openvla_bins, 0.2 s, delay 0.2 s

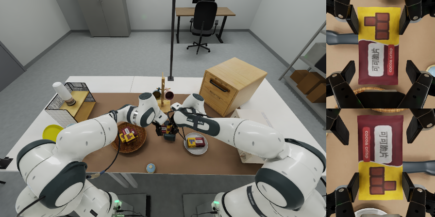R 48 148 934, -40 61 68, -2 -75 66, 66. L -13 152 931, 23 64 73, 4 75 -66, 87. Camera 964, -1 -65 -76

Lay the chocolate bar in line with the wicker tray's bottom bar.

128 128 128 128 128 128 76 128 128 128 128 128 128 255
